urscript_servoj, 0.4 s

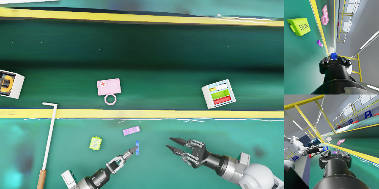R joints -20 18 -72 99 83 20 -35, 360 -133 116, 39 89 -24, 73 -46 -51, 31. L joints 46 -31 59 -110 -141 -15 30, 339 -8 109, 62 -77 -18, 24 -3 97, 30. Camera 430 12 868, 13 -6 -99, 0 -100 6
servoj([-0.3422, 0.3212, -1.2652, 1.7292, 1.4504, 0.3437, -0.6153]) # right
rq_move(178) # right
servoj([0.7966, -0.5477, 1.0366, -1.9235, -2.4618, -0.2625, 0.5179]) # left
rq_move(179) # left

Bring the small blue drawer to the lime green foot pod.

servoj([-0.5051, 0.3685, -1.2924, 1.8798, 1.9667, 0.2921, -0.6038]) # right
rq_move(180) # right
servoj([0.8396, -0.5460, 1.0006, -1.9313, -2.4764, -0.2644, 0.5294]) # left
rq_move(255) # left
